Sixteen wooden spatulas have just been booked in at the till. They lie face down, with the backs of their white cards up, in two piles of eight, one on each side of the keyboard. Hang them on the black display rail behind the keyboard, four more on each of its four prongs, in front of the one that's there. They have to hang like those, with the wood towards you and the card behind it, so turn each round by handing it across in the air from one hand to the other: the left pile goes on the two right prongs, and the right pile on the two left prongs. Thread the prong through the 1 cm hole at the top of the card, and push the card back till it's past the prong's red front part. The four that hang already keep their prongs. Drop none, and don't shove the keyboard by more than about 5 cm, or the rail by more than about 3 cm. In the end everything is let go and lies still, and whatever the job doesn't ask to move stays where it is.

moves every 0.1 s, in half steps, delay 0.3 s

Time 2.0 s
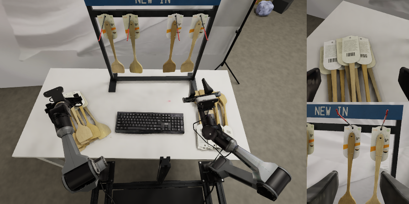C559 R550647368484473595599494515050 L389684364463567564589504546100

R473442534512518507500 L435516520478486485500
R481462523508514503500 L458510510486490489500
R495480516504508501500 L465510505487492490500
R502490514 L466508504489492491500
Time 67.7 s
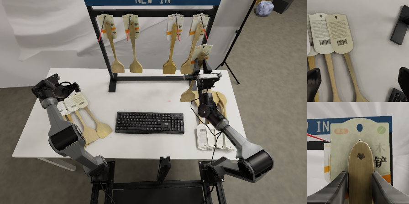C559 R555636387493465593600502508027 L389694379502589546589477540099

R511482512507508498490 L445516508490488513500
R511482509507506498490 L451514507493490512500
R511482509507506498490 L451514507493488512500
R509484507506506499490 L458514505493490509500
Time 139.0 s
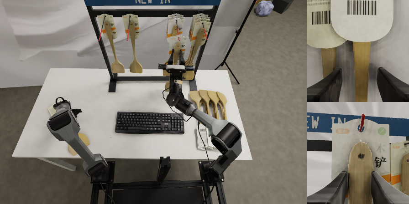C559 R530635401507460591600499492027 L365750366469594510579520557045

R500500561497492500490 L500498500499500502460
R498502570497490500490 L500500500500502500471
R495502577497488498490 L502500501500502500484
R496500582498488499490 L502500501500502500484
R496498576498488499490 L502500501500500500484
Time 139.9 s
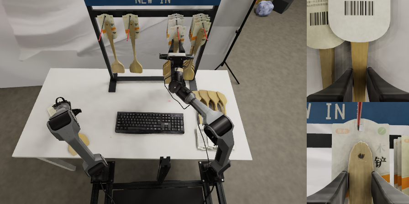C559 R530636420502462593600500498027 L365750366468594510579521557017

R497500508500498497519 L552434498510512487490
R493502502 L562436499511516486490
R492506504 L571438498512518484490
R493508502 L577438497514518483490
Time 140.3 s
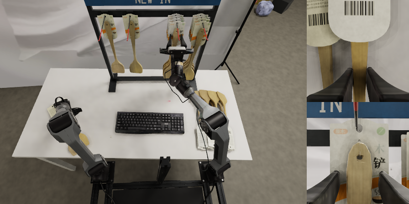C559 R531635427501462593600501499048 L368745366471595514582517554017

R493506502 L554456500510512487490
R495506483 L557458499513512487490
R496506466 L564454497514514486490
R499506453 L577446497518518484490
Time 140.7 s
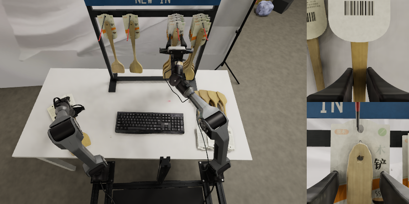C559 R530635428500462593600500500049 L378736366480595522588508547017

R502490458 L557458499513514487490
R500478446503494505500 L558458500516514487490
R495476432502486507500 L565452498517514485490
R491474421503480510500 L577446497521518483490
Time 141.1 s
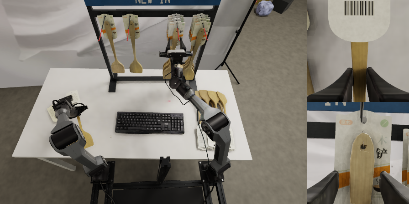C559 R530639425499465594600498501049 L388730366489595531592498540017

R486474430503474510500 L582442499521520483490
R482478442501470511500 L585440499522520482490
R482486452498468512500 L582442499522520482490
R481492457496468512500 L581440498522520482490
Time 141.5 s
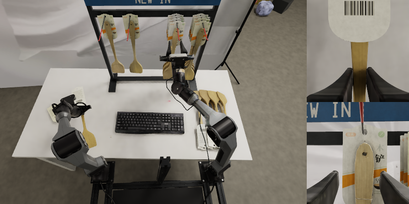C559 R529636415493464593600501508049 L397723365498592539594488532017

R483492461493468512500 L584440498522520482490
R487494464493470512500 L581440498522520482490
R486494463494470513500 L582438496523520480490
R484496462494470513500 L582438496523520480490
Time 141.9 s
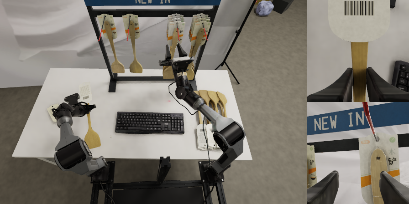C559 R525634408479465591597507525049 L409714365510586549595478520017

R484496462494470513500 L582438496523520480490
R481496459493470515500 L583436495523520480490
R480494458493470515500 L583434492523522480490
R478494457493470515500 L581434491522522479490
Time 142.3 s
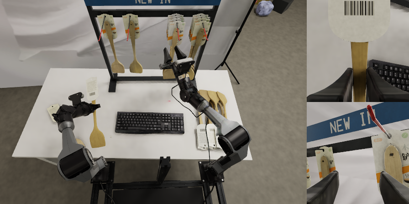C559 R522634403466467588590515540049 L421706365523579557594468507017

R476492453496470515500 L583432489522522479490
R475490452497470513500 L584432488522522479490
R475490452499470514500 L582432486521522481490
R475484447499468514500 L581430485521524481490
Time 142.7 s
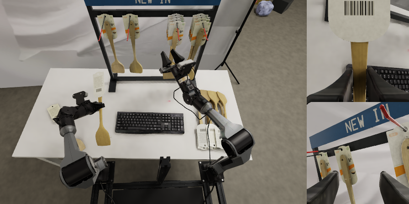C559 R518634397455467583581524554049 L432697364535569563591459494017

R475480444500468516500 L581428482520524478490
R476476443500468516500 L579426481522524479490
R481474444500466516500 L579422481522524479490
R482474442500466516500 L577420480522524479490
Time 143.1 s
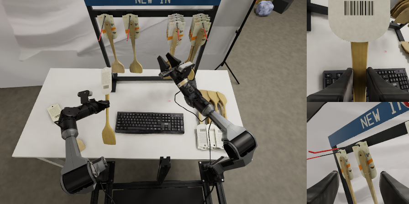C559 R513634391444467576570531565049 L444688362548559565586452480017

R486474443500466516500 L576418479522524479490
R491472444499466514500 L574416477523524480490
R495470445499466514500 L574414475523526480490
R497470446497466513500 L570416474523524480490
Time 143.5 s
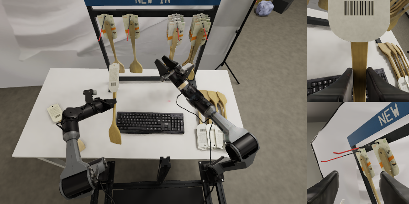C559 R509632384434464566555537575049 L455679360561548563577446466017

R502468446496466515500 L568414470522524479490
R507466447493466515500 L567412467523526477490
R510464449494468513500 L565414467522524479490
R510462449494466513500 L563412466525526479490
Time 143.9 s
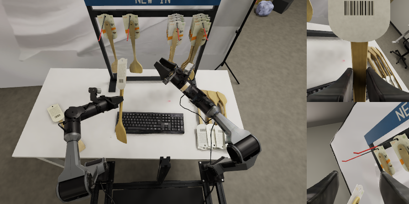C559 R507630378427462556541541581049 L464670358571537560569444454017

R511458447496464515500 L560410463525526479490
R510456449496466515500 L556412465525524479490
R510454446497466513500 L554410464523524477490
R508454448498466512500 L550412463520524478490
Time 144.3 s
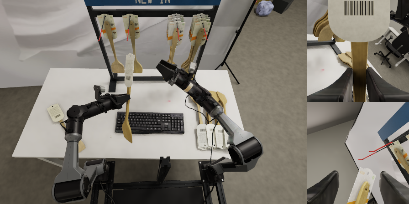C559 R508627373421460546525548584049 L474660354581525554557443441017

R507458449498466512500 L545418466519522479490
R507468459500476510500 L531438476512516484490
R499474466501478508500 L525446482511514486490
R495478471502482507500 L522450485510514487490
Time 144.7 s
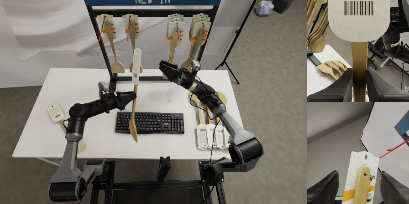C559 R509621366416456532505553584049 L484648348590510544541446427017

R493478474503482505500 L521452483510514487490
R492486478502484504500 L518456484509512489490
R491490483502486504500 L516460487507510491490
R491492485502488504500 L514464486507510491490
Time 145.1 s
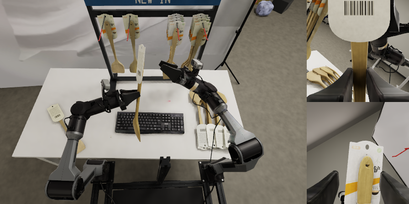C559 R509617362415453523494553584049 L488641346593503537533447422017

R491490485502488504500 L513464487507510491490
R492490484499488504500 L513466487506508492490
R492490484499488504500 L511466486506510492490
R494492485500490503500 L510470487505508491490
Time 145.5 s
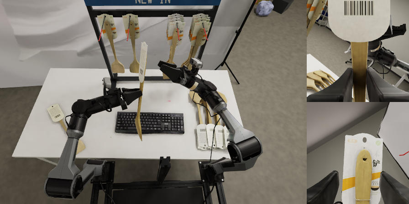C559 R508616360414452518489553584049 L490638345594499534529449419017

R494494488500492503500 L505476491503506492490
R495496491500494503500 L505478491502506494490
R496496492500494503500 L503480492504504495490
R498496493 L503482492504504495490
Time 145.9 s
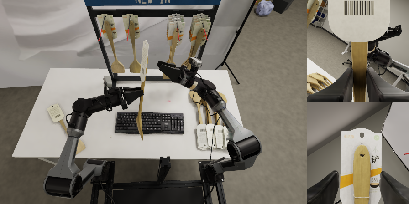C559 R507615359414452516485553584049 L492636344595497531526450418017

R499496492 L502482491502504494490
R501496493 L501486493501504496490
R499498494 L501490496
L500496497
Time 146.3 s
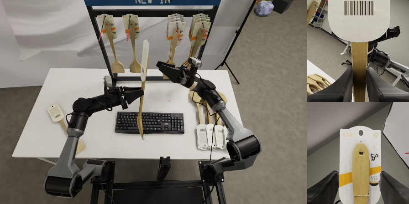C559 R507615359414452514484553583049 L492635344595496531525450417017

hold
hold
hold
hold
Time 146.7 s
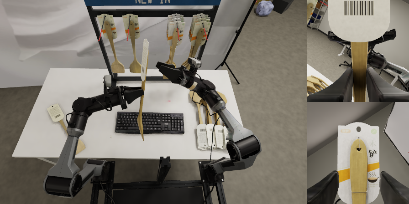C559 R507615358414451513483553583049 L492633343596495529523450416017

hold
hold
R482484506503498502500
R464466510505494507500
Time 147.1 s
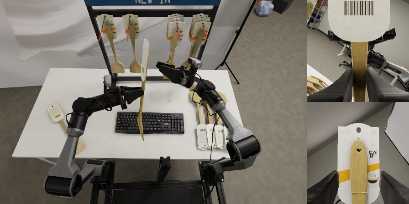C559 R507614358414451513482553583049 L492633343596495529522450416017

R458466508505496507500
R465476508
R474486507
R478490508
R482492506
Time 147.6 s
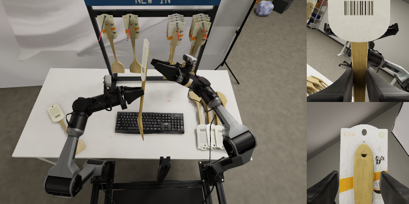C559 R502611357415448507477550584049 L492633343596495529522450416017

R487494507
R489496507
R487496507
R488496506
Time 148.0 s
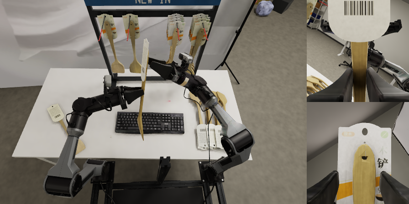C559 R498609357415448507477550584049 L492633343596495529522450416017

R492496507
R497496508
R499496507
R499498507
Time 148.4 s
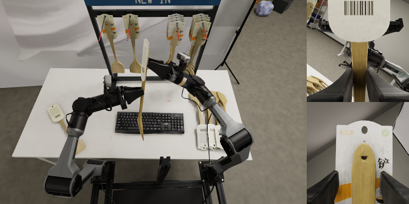C559 R496609357415448508477550584049 L492633343596495529522450416017

R499498507500502500460
R499498504500502500460
R500498503500502500465
R500498503501502498474
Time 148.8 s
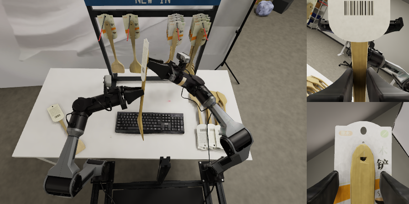C559 R496608358415448508477550584042 L492633343596495529522450416017

R500498500503500500474
R500498500502500501474
hold
hold
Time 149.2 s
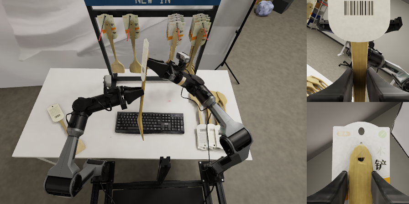C559 R496609358415448508478550584027 L492633343596494529522450416017

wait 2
L502500501500500500540
L502500501500500500540
L499500502500498500540
L500500500502500501540
L500500500502500501540
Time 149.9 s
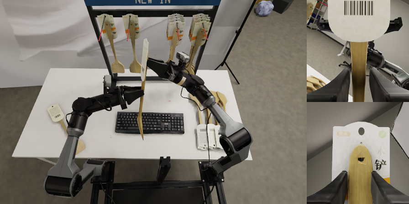C559 R495609358415448509478549585027 L492633343596494529522450416035

L500500500502500501525
L500500500500500500508
hold
hold
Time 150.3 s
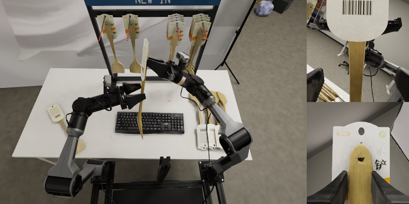C559 R495609359415448509479548585027 L492633343596494529522450416095

hold
L497500500500498500500
L493500502
R513512510501512496490 L472516516495486503500
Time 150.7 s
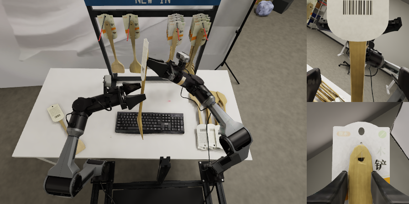C559 R495609359415448509478549584027 L492633343596494529522450416099

R524524521502526494490 L454532529491474508500
R524524521502526494490 L455534528491476508500
R527524521505532494490 L452544531488476511500
R528526520508534493490 L451552535486474514500
R527524514508532493490 L453552534486476514500
R528526512509534492490 L450556534486476514500
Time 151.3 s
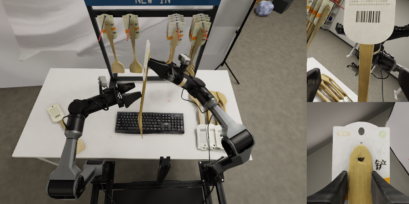C559 R497612362415450517488550586027 L486636347592498539533447422099

R531528512510536490490 L444556535484474513500
R529528508510532490490 L448554530486476514500
R532528505510532490490 L445554530483476515500
R536530503510532490490 L439556531483476515500
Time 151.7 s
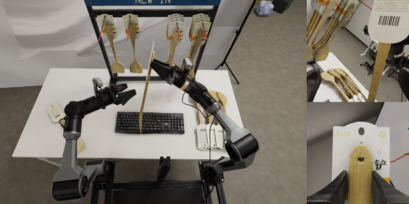C559 R501617365417453531505548588027 L478644353586508551546444431099

R534528502510532490490 L441552530483476515500
R539528503510532490490 L436554529483476515500
R542528502510534490490 L432558530482476516500
R540524498510532490490 L434556529480476515500
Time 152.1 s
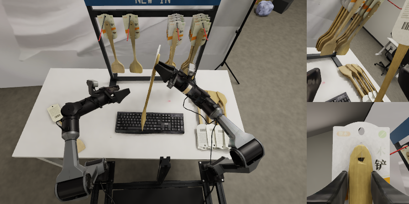C559 R506623367421456543523544587027 L469652358577519561559443443099

R543522501510532490490 L430556526480478515500
R546522501510532490490 L423554526479476514500
R546520501510530490490 L424548524480478515500
R547518502510532490490 L424544521480478515500
